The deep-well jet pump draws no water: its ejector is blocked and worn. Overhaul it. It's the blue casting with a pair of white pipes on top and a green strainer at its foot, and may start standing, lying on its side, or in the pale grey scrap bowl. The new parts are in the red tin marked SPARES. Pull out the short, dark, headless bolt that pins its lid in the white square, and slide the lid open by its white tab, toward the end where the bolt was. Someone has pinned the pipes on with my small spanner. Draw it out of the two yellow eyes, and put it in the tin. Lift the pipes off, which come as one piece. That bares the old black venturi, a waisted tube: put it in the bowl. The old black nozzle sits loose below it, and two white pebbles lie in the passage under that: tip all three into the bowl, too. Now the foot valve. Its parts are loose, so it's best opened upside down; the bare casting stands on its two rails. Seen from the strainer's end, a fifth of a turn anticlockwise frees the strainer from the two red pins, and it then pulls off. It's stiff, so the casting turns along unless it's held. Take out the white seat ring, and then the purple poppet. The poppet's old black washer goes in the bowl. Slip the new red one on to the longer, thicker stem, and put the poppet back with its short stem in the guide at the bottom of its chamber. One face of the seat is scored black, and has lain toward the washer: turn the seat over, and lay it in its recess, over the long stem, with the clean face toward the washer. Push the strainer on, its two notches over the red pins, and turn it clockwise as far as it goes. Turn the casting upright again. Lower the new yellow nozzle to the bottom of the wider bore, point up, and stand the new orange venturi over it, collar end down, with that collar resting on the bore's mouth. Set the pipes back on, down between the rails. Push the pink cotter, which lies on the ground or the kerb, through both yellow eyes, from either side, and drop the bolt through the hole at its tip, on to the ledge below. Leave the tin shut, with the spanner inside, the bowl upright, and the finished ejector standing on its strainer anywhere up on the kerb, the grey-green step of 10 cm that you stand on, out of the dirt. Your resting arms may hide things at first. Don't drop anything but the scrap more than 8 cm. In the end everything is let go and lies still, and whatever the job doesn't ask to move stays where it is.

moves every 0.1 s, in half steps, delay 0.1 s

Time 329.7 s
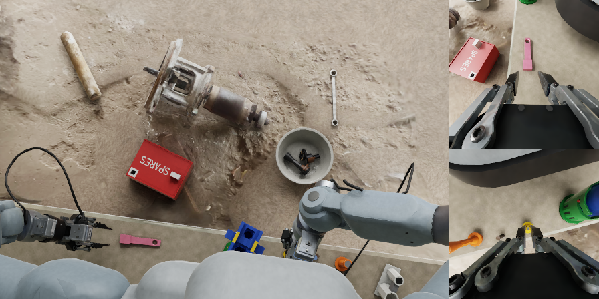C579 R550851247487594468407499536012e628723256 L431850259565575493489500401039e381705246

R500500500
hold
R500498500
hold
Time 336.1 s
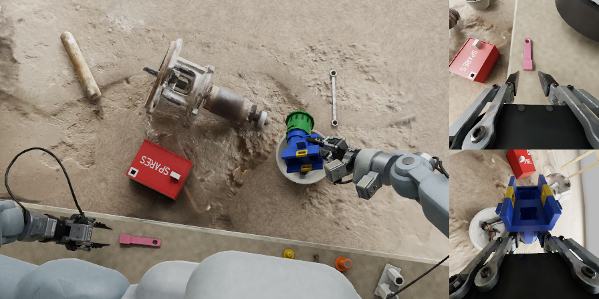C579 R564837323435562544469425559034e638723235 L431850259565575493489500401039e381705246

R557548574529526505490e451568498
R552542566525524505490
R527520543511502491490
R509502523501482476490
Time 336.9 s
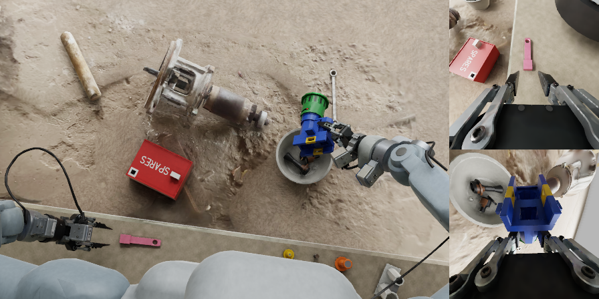C579 R573848336447570547445429544034e632728243 L431850259565575493489500401039e381705246

R480470519497474446490
R476474517498474448490
R468478518500466450490
R466480518500462452490e465496557
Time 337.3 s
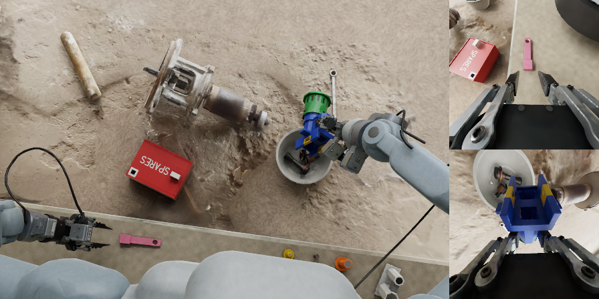C579 R572846337472589536414460533034e631722251 L431850259565575493489500401039e381705246

R472484518500466450490e454504556
R478488517502472447490
R480492515503476443490
R483496510503480441490
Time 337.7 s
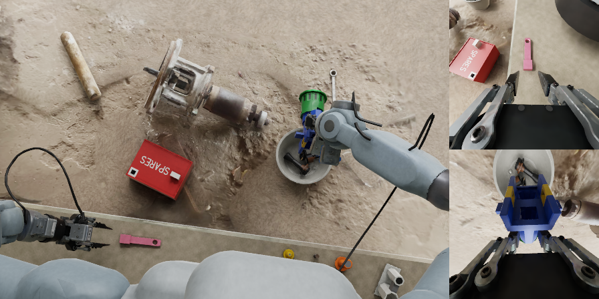C579 R569845339501595532401497512034e621723263 L431850259565575493489500401039e381705246

R487500510503482439490
R496504513502484437490
R497506512502488447490
R501508508503490455490
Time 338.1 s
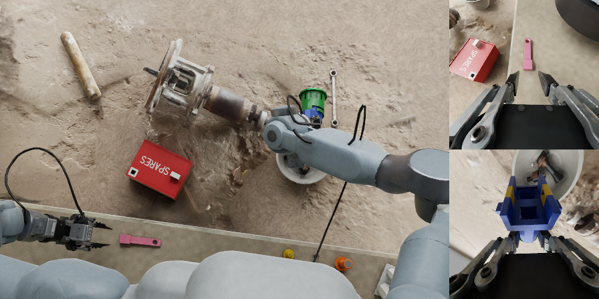C579 R565846339535587535407538499034e603728274 L431850259565575493489500401039e381705246

R511446509503496473490
R511388507501500490490
R504460518
R492568519
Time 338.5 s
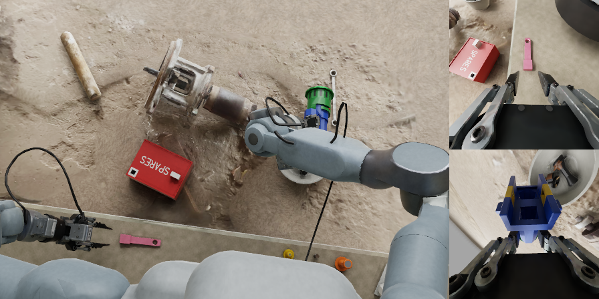C579 R567838338548581535415552497034e597728277 L431850259565575493489500401039e381705246

R501526494
R520416498
R509458523
R488566520504498503490
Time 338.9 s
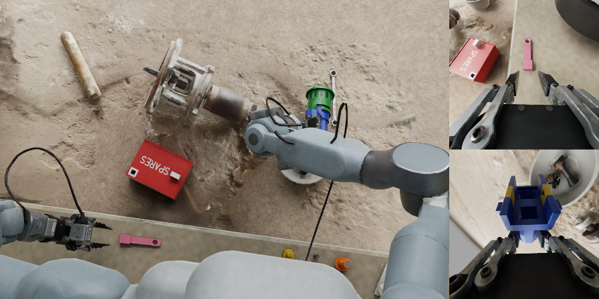C579 R567837339548580536415552497034e597728276 L431850259565575493489500401039e381705246

R503582494506502515490
R524530499513508527490
R524496513523510543490e607488449
R505498509527508557490e617490431
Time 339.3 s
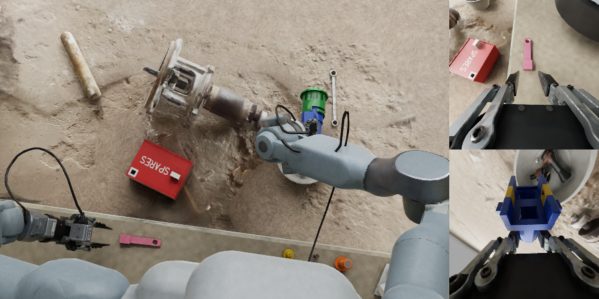C579 R566848340535584541407537502034e602730272 L431850259565575493489500401039e381705246

R504504498526508561490
R508506497526506561490
R512504499527510559490
R522504499527516555490
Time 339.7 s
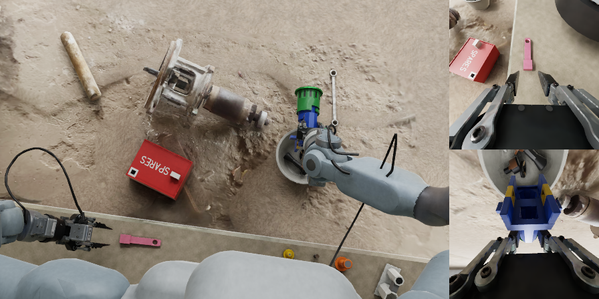C579 R567850340499583556401492509034e622729256 L431850259565575493489500401039e381705246

R528500497529522553490
R536496496530528551490
R539494491534528550490
R537494489536526548490
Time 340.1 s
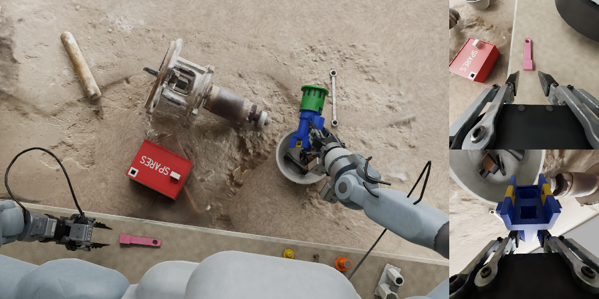C579 R569850338481567571412456517034e629732242 L431850259565575493489500401039e381705246

R529494490533516524490
R520492496530506500490e472544451
R491482505518492470490e486518484
R481480510510488446490
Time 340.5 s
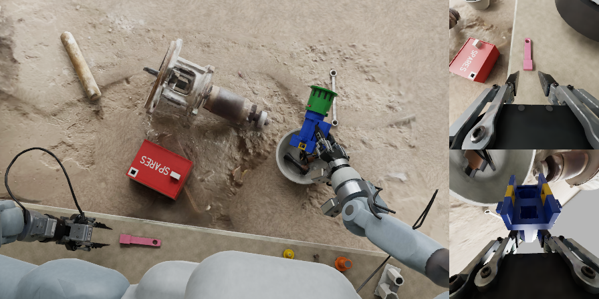C579 R573849335478545587421440510034e625741230 L431850259565575493489500401039e381705246

R468470516511486440490
R456470516515484442490
R454480506519486441490e463528509
R460486501525488441490e451544492
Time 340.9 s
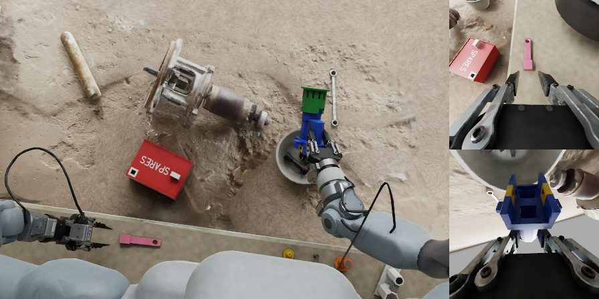C579 R568846336489545589402480498034e622742236 L431850259565575493489500401039e381705246

R475492495524498453490
R485492494521500461490
R494438499511500478490
R498388502503500496490e561462474
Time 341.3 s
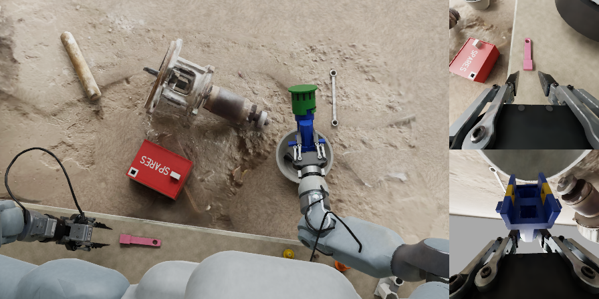C579 R562843334498534594401513493034e615748235 L431850259565575493489500401039e381705246

R500402514e551470476
R492450515505500505490
R495490505
R503492506
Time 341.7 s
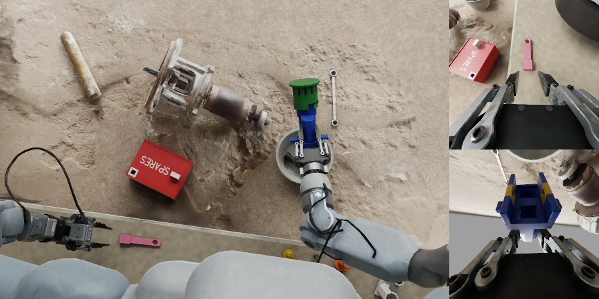C579 R562831334498533594401514493034e621744232 L431850259565575493489500401039e381705246

R503492508
R503492508
R503492508
R503492508
R503492508
R503546508
R503602506
R506532497
R513428494e547474470
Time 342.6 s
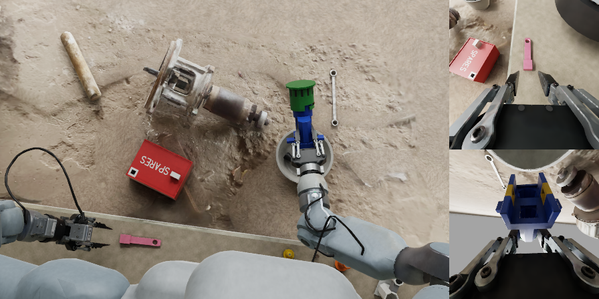C579 R561840335497533595401513492034e615748233 L431850259565575493489500401039e381705246

R503466508e511500472
R485566506503500506490
R497536488
R517430492498504496490
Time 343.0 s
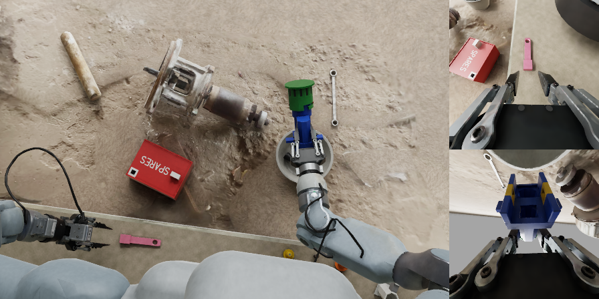C579 R561840335497533594401513492034e615750230 L431850259565575493489500401039e381705246

R503464510e512496482
R479564509505498505490e438544489
R497590490
R523544489495502495490
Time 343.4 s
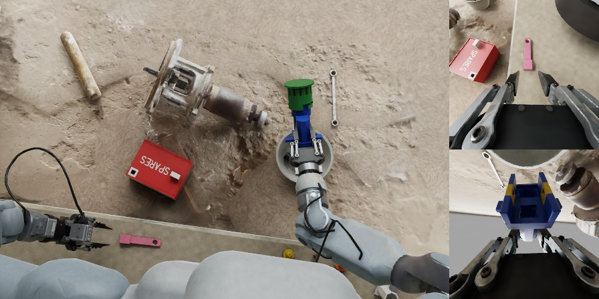C579 R560841335497532595401512492034e614751228 L431850259565575493489500401039e381705246

R511500505
R499498504
R496498502
R498498502
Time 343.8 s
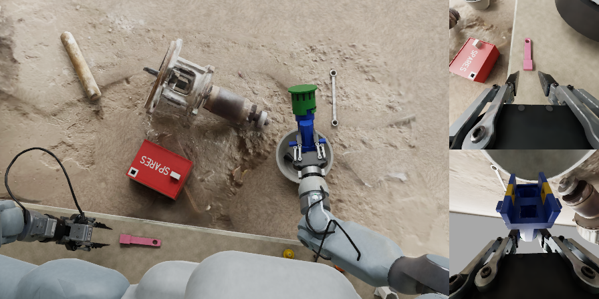C579 R563844334498533594401514493034e612752227 L431850259565575493489500401039e381705245

hold
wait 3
R505498507489504511490 L522486511516506498528
R510500513476506521490 L543472523530512496528
R519488520468508534490 L574452531543518493520
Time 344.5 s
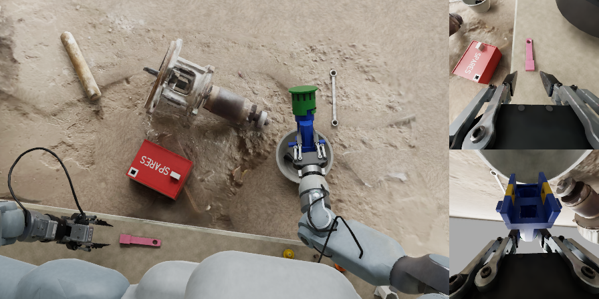C579 R563845334498536593401511494034e613751227 L432850260565576495487504401047e381704245

R519482524463512543490 L593440539551524492505
R521478524465516547490 L602434540553526489500
R521478522470516550490 L602434542555524487500
R518484516470512552490 L597436538555524487500
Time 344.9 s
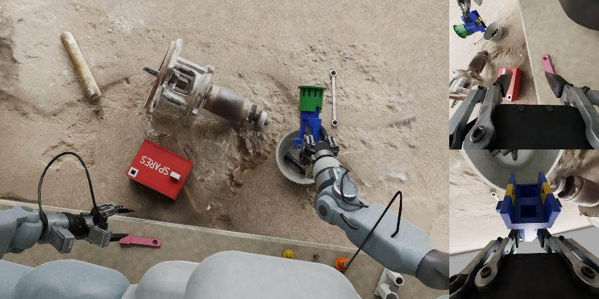C579 R568845337490561579403477506034e624743227 L449838269569571512471544415067e379698243

R522488511470510552490 L593438537555524487500
R516480512472506554490e523478489 L590440541555522485500
R516476512475504556490e517482494 L589442539554522483500
R519466510475506556490 L587442538554524481500
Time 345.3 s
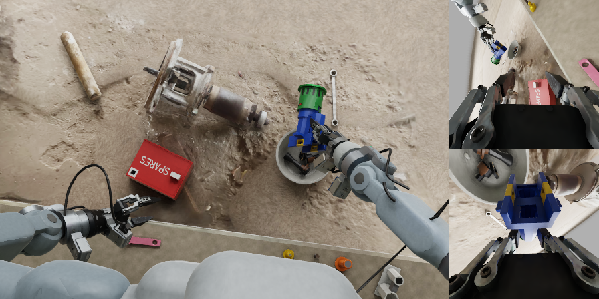C579 R569842338468569565419444519034e630738225 L467825277579556526464576446067e379699243

R519462506474508554490 L585444538554524481500
R515464506480510547490 L580446543554522481500e514548500
R513472504483510538490 L580446545554522481500e518552502
R502468480475510527490 L578448545552524482500
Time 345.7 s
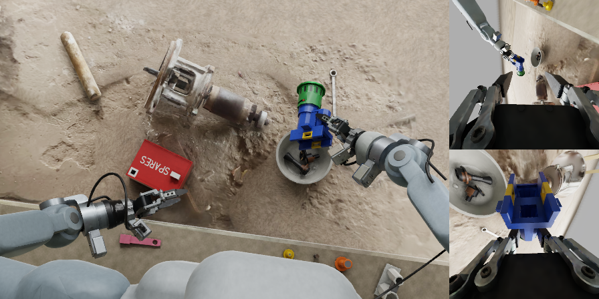C579 R571835338446564555445424534034e632735225 L485813284590534528469594486067e382707244

R493454463470512520490 L580446545552526482500
R475434445466510522490 L581444551554528483500
R462428434461510527490 L581444551552528484500
R463426432459512527490 L581442553552530484500
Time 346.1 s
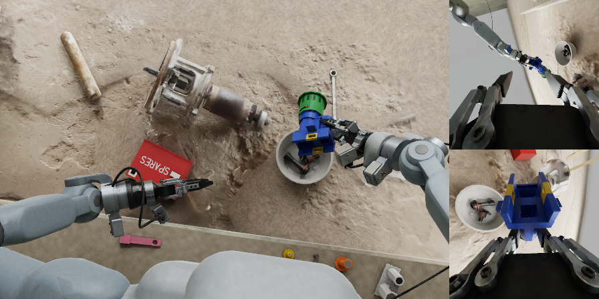C579 R570827330441567545462428557034e637730222 L501802291598512517483595527067e388718249

R468426433461512525490 L583442550552532484500
R468426433461512525490 L583442554551532486500
R468428433459512525490 L585442554551532486500
R468432439459512525490 L570448548543528487500e559534555
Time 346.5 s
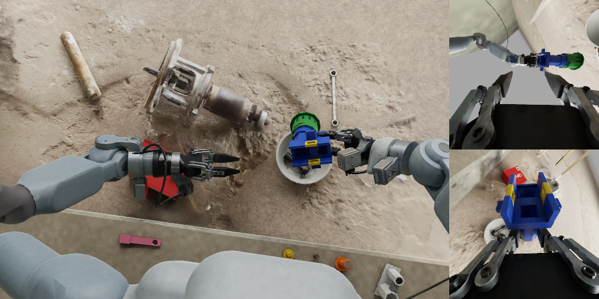C579 R565813316433568531481444581034e642723217 L518791298600499495504579561067e397726260

R471438445461512525490 L559458541535522490500e554526548
R474444455461512525490 L527480527520510496500
R477452457459514523490 L510492513506502499500
R478458466459514523490 L498504502
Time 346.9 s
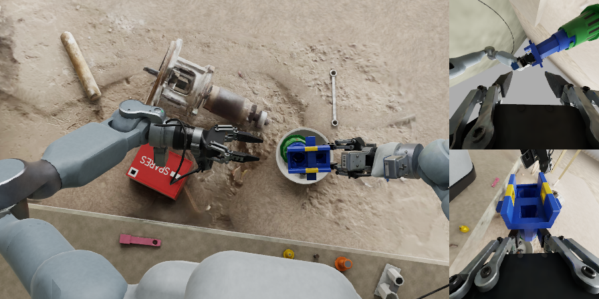C579 R560802305424563518497470595034e645718215 L528784304598495481518565574067e406731268

R476462471461514525490
R479472478461514525490
R481478480459514525490
R482484486457514525490
